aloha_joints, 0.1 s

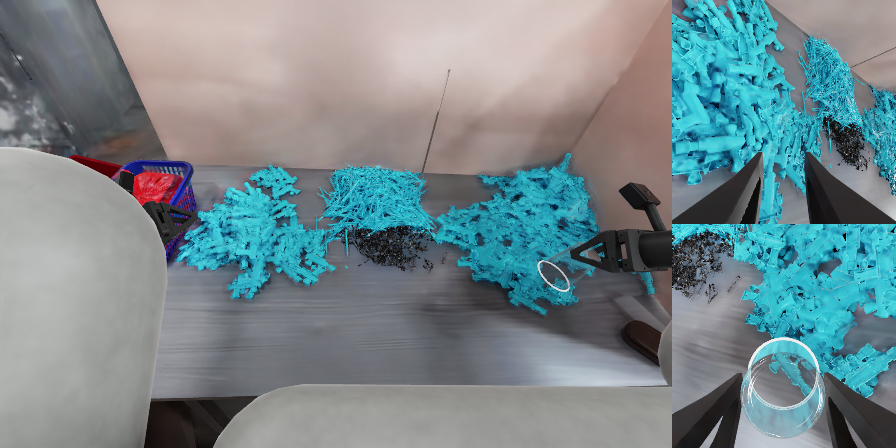R joints 21 53 42 -122 38 71 -50, 446 -396 169, 51 41 -76, 25 -91 -33, 51. L joints -33 76 -54 -86 107 13 -31, 527 355 170, 72 -52 -46, -7 -71 70, 26. Torso joints 599. Base. Camera 64 59 642, 69 0 -72, 1 -100 0
[-0.581, 1.332, -0.946, -1.501, 1.870, 0.221, -0.544, 0.29, 0.363, 0.926, 0.732, -2.127, 0.661, 1.236, -0.866, 0.56, 0.599, 0.000, 0.000, 0.000]

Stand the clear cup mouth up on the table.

[-0.527, 1.296, -0.933, -1.481, 1.886, 0.220, -0.708, 0.29, 0.342, 0.822, 0.699, -2.194, 0.713, 1.293, -0.834, 0.55, 0.599, 0.000, 0.000, 0.001]
